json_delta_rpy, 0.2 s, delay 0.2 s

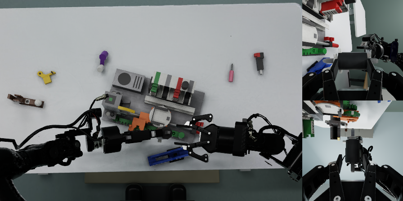R 308 -56 170, 15 96 -25, -99 14 -5, 48. L 313 9 164, 14 -96 -25, -9 -27 96, 59. Camera 186 27 1243, 21 0 -98, -1 -100 0

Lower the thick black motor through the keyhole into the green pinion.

{"right": {"position": {"x": 0.7, "y": 9.5, "z": -3.2}, "grip": 0.55}, "left": {"grip": 0.21}}
